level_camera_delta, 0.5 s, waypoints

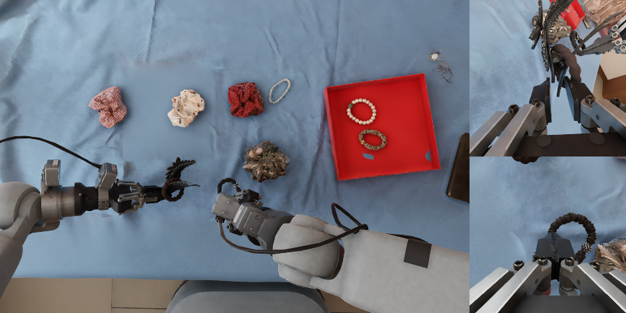R -53 750 -55, -43 88 20, 42 0 91, 3. L -189 752 -44, 90 44 4, 41 -78 -47, 16. Camera 855, -4 100 5, 100 4 0

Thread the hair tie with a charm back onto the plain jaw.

R468398507520491550497 L500500500500500500484
